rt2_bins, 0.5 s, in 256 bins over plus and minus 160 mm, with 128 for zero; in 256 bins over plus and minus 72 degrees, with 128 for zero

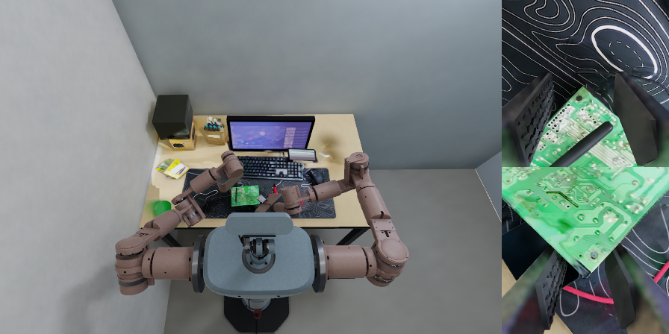R 359 -12 59, 40 42 -81, 72 -69 0, 28. L 450 124 59, 1 1 -100, 73 -68 0, 43. Camera -154 14 1321, 50 1 -86, -1 -100 -1

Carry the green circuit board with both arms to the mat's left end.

0 149 189 138 127 128 136 178 140 196 141 128 128 136 133
